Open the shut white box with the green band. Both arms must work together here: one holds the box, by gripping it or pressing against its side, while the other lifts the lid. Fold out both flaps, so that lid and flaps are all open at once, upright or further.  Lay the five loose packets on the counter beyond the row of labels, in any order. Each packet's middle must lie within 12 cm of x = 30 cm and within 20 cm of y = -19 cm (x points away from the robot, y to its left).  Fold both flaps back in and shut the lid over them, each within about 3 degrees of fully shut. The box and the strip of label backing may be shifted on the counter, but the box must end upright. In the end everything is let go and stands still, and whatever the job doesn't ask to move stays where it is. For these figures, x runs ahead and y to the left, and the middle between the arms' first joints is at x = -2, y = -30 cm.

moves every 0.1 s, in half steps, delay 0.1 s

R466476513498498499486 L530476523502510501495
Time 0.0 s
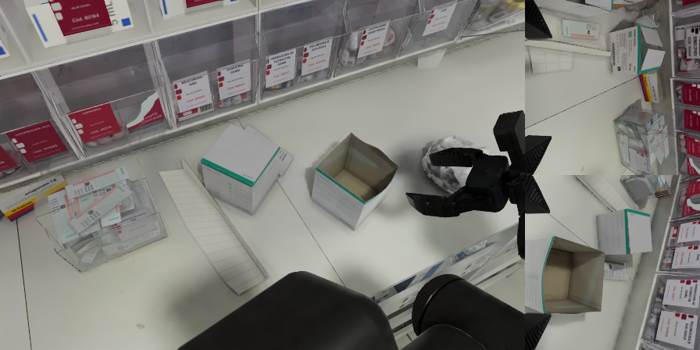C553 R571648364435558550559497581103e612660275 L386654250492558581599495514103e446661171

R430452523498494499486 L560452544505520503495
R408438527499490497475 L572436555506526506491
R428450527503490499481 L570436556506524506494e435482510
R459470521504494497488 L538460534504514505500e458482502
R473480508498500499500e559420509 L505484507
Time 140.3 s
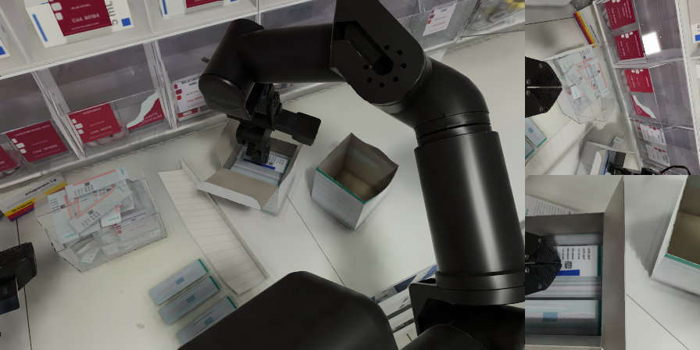C553 R503676397509597523462525411000e543574342 L426616308499561579600500501000e395598188

R493502483
R493502483
R495494488488500505500
R496486491477500508500
R501486503471500511514
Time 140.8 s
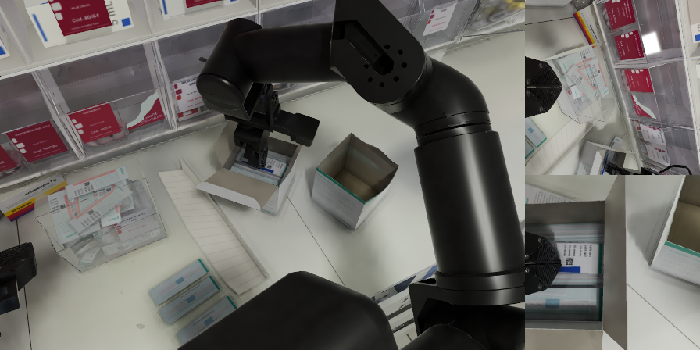C553 R502675394506599514462515409000e542575342 L426616308499561579600500501000e395598188

R502488508469500515512
R505498507482502508540
R507504508497502501538
R501502503501500498528
R499500502500500500512
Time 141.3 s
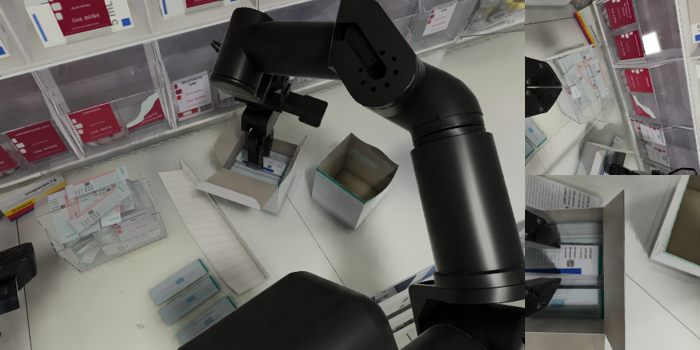C553 R502675395500600500462500408043e542577343 L426616308499561579600500501000e395598188

R500502500
hold
hold
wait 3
R503502506
R504506509
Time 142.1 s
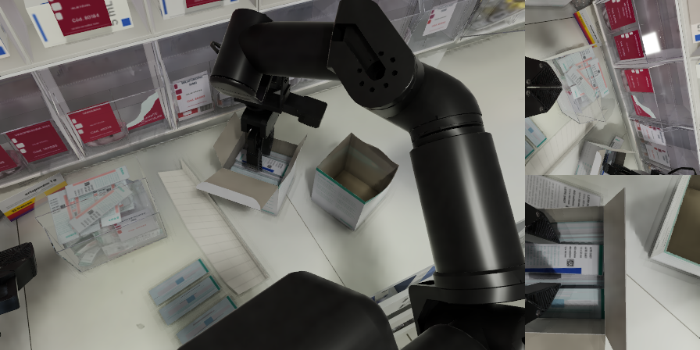C553 R502675395500600500462500408046e542577344 L426616308499561579600500501000e395598188

R505506507
R504508505
R503508504
R504508502
R501508503
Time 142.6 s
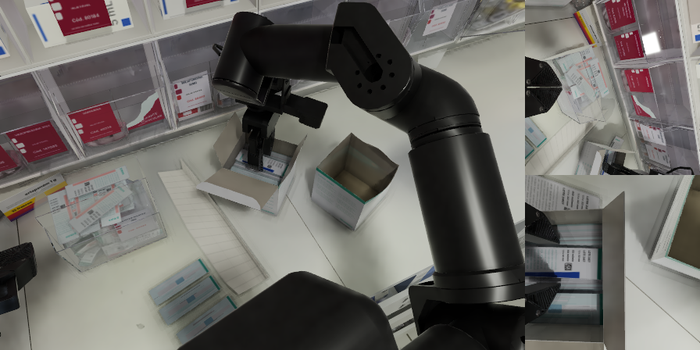C553 R503677396500600500462500408046e542578344 L426616308499561579600500501000e395598188

R501508503
R502508501
R500504500
R500504500
R500506500
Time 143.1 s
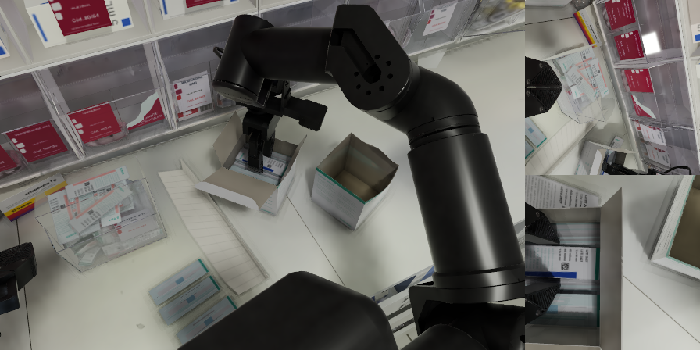C553 R503678396500600500462500408046e542579344 L426616308499561579600500501000e395598188

R498506499
R498504499
R498502499500500500480
R498500499500500500480
R500500500500500500485
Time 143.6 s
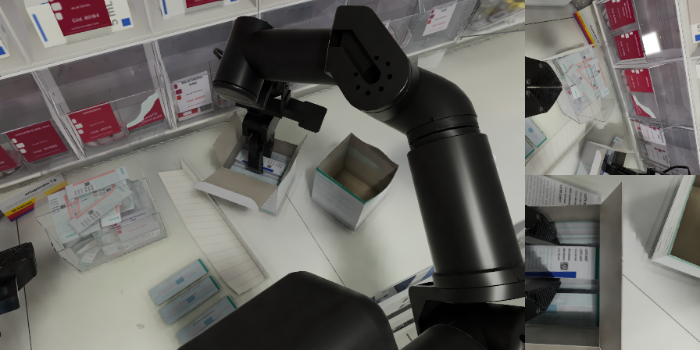C553 R502679395499600500461500408036e542580344 L426616308499561579600500501000e395598188

R504502502501500498491
R504502502501500498491
R504504502501500498491e504508505
R503498499
R501492494
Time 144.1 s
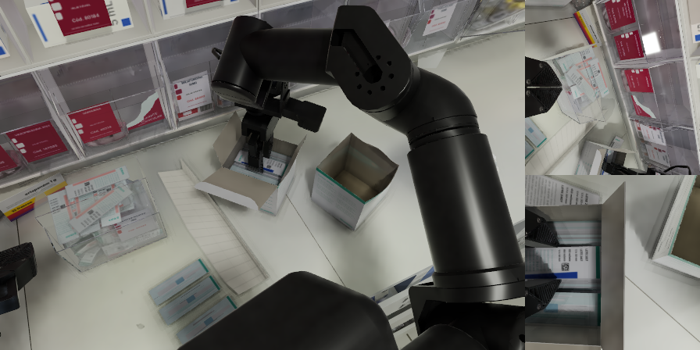C553 R502679395500600500462500408036e542580344 L426616308499561579600500501000e395598188

R501492494
R499494497
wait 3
R498496499
R498494499
R498494499
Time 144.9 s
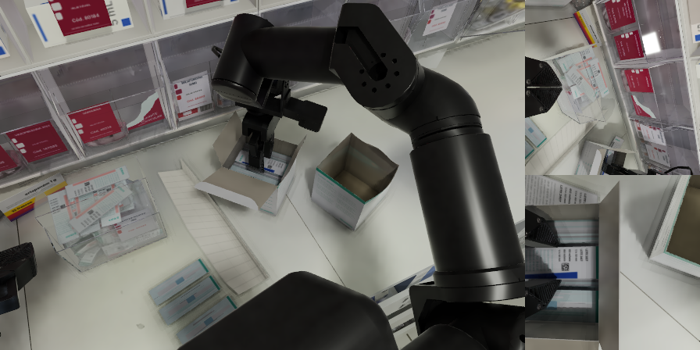C553 R503678395500600500461500408036e543579344 L426616308499561579600500501000e395598188

R498494499
R498494499
R498494499
R497494501
R497494501
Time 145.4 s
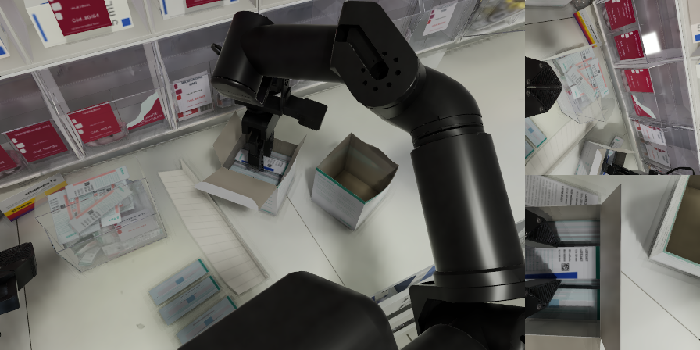C553 R502676394500600500461500408036e543578344 L426616308499561579600500501000e395598188

R499494502
R502494501
R502494501
R500494500
R500494500
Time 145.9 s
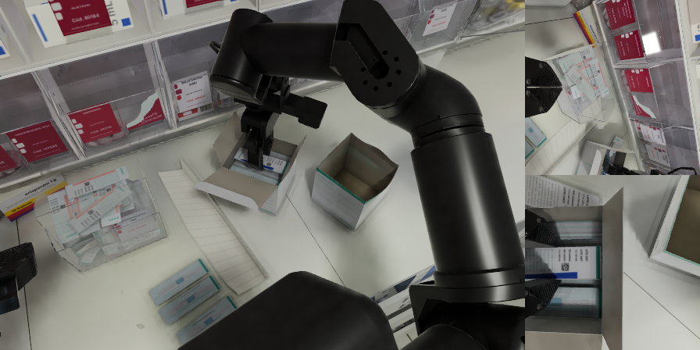C553 R502675394500600500461500408036e543578344 L426616308499561579600500501000e395598188

R500494500
R500494500
R500494500
R500496500
R500496500
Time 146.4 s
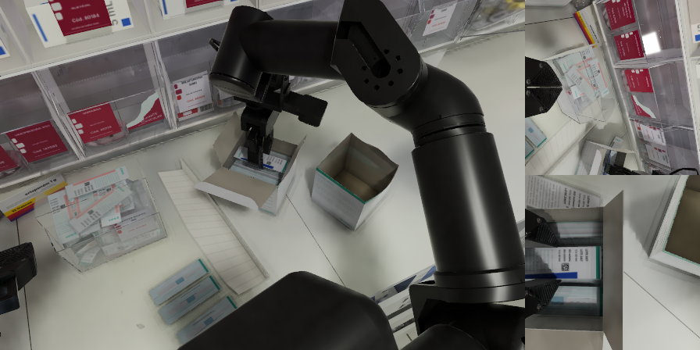C553 R502674394500600500461500408036e543577344 L426616308499561579600500501000e395598188

R500494500
R500494500
R502494501
R503494499
R503494499
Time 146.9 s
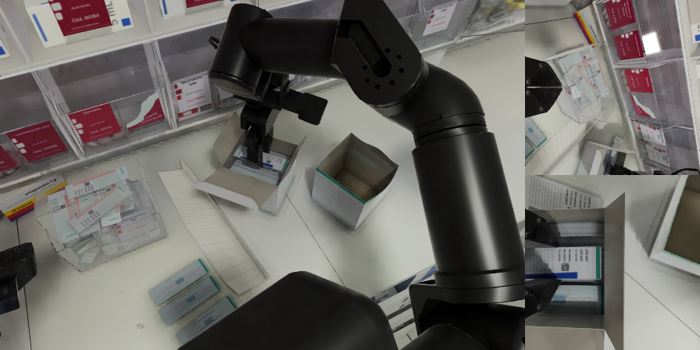C553 R502673394500600500462500408036e543577343 L426616308499561579600500501000e395598188

R502496501
R500496500
R502496501
R502494501
R502494501
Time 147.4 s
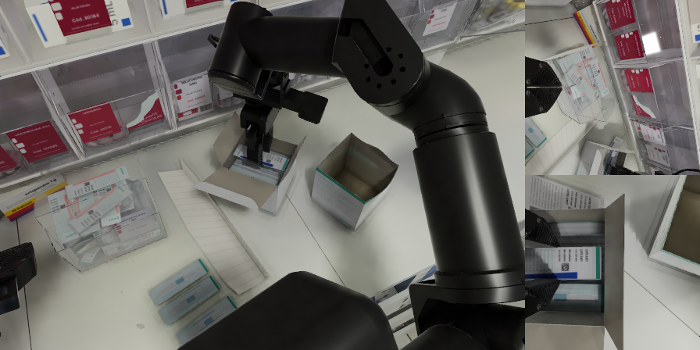C553 R502671394500600500462500408036e543576343 L426616308499561579600500501000e395598188

R502494501
R502494501
R502494501
R502496501
R502496501
